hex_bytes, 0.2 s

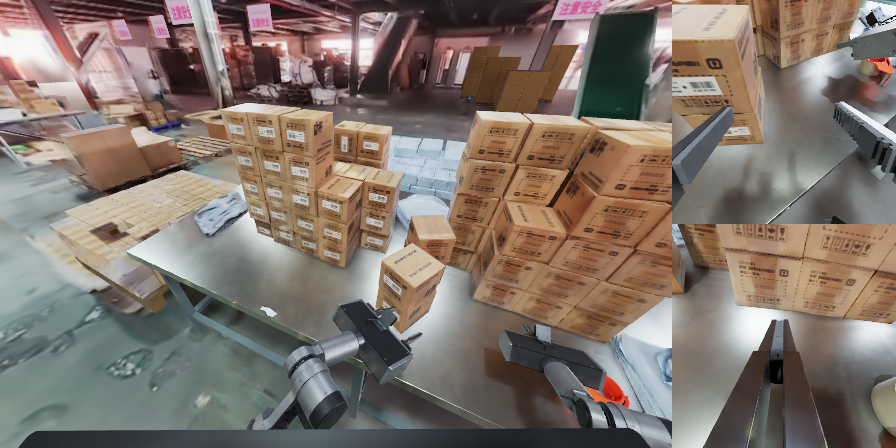R 535 617 350, 42 49 76, 90 -12 -41, 0. L 169 531 319, 74 46 50, 56 -1 -83, 78. Base. Head 0 36. Camera 754, 0 58 81, 100 0 0

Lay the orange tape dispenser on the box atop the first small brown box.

744AC78C96FC66D86FFFF8008008008008008002C9800800800800800
